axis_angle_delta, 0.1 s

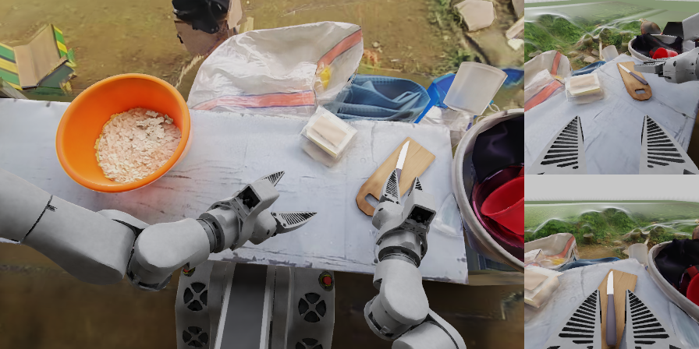R 507 -353 73, 83 -28 -49, -32 -95 0, 41. L 438 -102 115, 50 -59 -64, -76 -65 0, 103. Camera 240 -76 767, 35 7 -94, 8 -100 -4

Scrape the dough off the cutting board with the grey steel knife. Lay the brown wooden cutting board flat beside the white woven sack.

right position: -0.1 0.4 2.1; rotation: 0.62 -0.59 0.52 0.4; gripper: 4.2
left position: 0.0 0.0 0.0; gripper: 10.4
